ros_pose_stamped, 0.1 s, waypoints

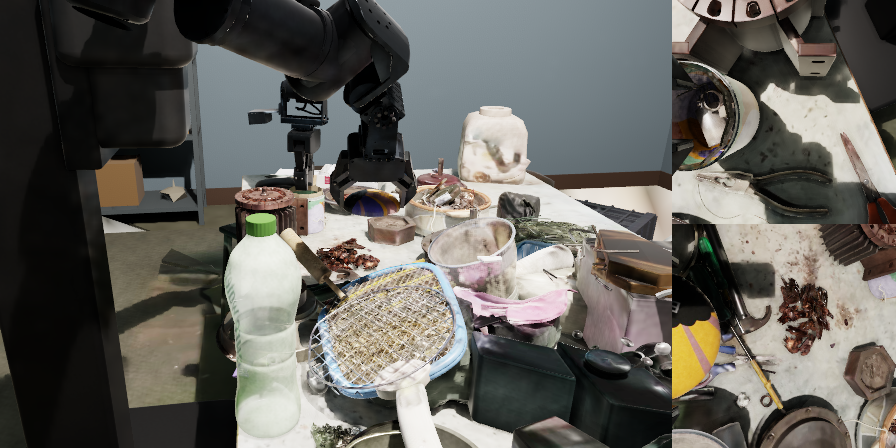R 334 -281 202, 9 50 -86, 98 -17 0, 87. L 281 155 114, -1 0 -100, 42 91 0, 34. Camera 133 -1102 476, 16 92 -34, 99 -17 1
right_pose: {position: {x: 0.3343, y: -0.2811, z: 0.2024}, orientation: {x: -0.740, y: -0.620, z: -0.200, w: 0.168}}
right_gripper: {position: 0.0869}
left_pose: {position: {x: 0.2812, y: 0.1551, z: 0.1136}, orientation: {x: -0.214, y: -0.977, z: 0.000, w: 0.004}}
left_gripper: {position: 0.0341}

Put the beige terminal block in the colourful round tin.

right_pose: {position: {x: 0.3351, y: -0.2815, z: 0.2023}, orientation: {x: -0.743, y: -0.615, z: -0.203, w: 0.169}}
right_gripper: {position: 0.0461}
left_pose: {position: {x: 0.2833, y: 0.1551, z: 0.1265}, orientation: {x: -0.216, y: -0.976, z: 0.002, w: -0.001}}
left_gripper: {position: 0.0333}
